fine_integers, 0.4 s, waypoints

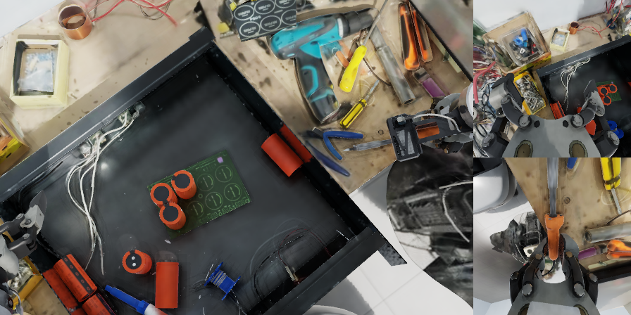R 324 -415 17, 11 19 -98, 97 -23 7, 20. L 463 238 217, 81 -14 -57, -15 -99 3, 121. Camera 228 -3 920, 22 -10 -97, -44 -90 0
32412,-41484,1654,-23817,-18969,-3186,1984,46252,23780,21666,26908,-1850,14096,12060

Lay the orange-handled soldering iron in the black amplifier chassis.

32556,-41302,12628,-23784,-18995,-3211,0,46252,23780,21665,26908,-1850,14096,12060
